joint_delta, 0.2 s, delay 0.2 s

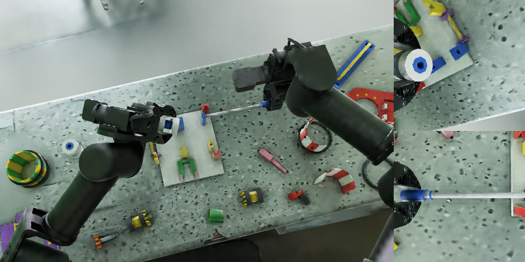R joints -63 -47 68 -90 17 36 85, 510 -285 60, -1 2 -100, 100 5 -1, 18. L joints -36 21 -42 -108 135 -27 89, 474 7 109, 20 -40 -90, 86 -36 35, 43. Camera 148 -13 1018, 31 -5 -95, -17 -99 0

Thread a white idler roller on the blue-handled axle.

R500500500500500500500482 L440422470605538343499457
